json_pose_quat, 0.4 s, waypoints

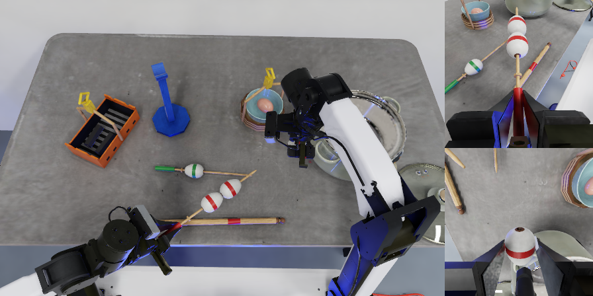R 348 -198 173, 7 -7 -100, 99 -12 8, 41. L 151 97 131, 47 -63 -61, -80 -60 0, 13. Camera -6 -1 852, 45 -1 -89, 1 -100 2
{"right": {"position": [0.348, -0.198, 0.173], "rotation": [0.048, 0.749, 0.660, 0.003], "gripper": 0.041}, "left": {"position": [0.151, 0.097, 0.131], "rotation": [0.198, 0.802, -0.403, 0.394], "gripper": 0.013}}

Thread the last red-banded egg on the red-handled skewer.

{"right": {"position": [0.342, -0.179, 0.163], "rotation": [0.052, 0.631, 0.774, -0.001], "gripper": 0.000}, "left": {"position": [0.151, 0.096, 0.131], "rotation": [0.197, 0.804, -0.401, 0.393], "gripper": 0.000}}
